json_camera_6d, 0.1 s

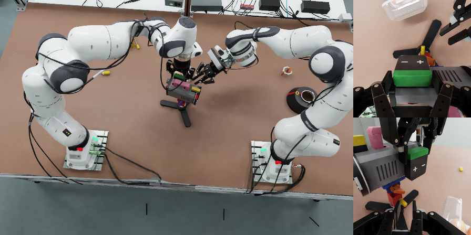R 103 -202 1265, -81 52 27, -43 -84 32, 26. L 13 -203 1194, -8 47 88, 93 35 -10, 72. Camera 1276, 1 -36 -93
{"right": {"position": [0.103, -0.202, 1.265], "rotation": [-0.397, -0.144, -0.906, -0.430, -0.843, 0.323], "gripper": 0.026}, "left": {"position": [0.013, -0.203, 1.194], "rotation": [0.358, -0.813, 0.460, 0.931, 0.351, -0.104], "gripper": 0.072}}

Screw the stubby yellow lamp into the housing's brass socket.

{"right": {"position": [0.103, -0.202, 1.264], "rotation": [-0.397, -0.144, -0.906, -0.430, -0.843, 0.323], "gripper": 0.026}, "left": {"position": [0.014, -0.215, 1.172], "rotation": [0.357, -0.812, 0.461, 0.931, 0.350, -0.102], "gripper": 0.072}}
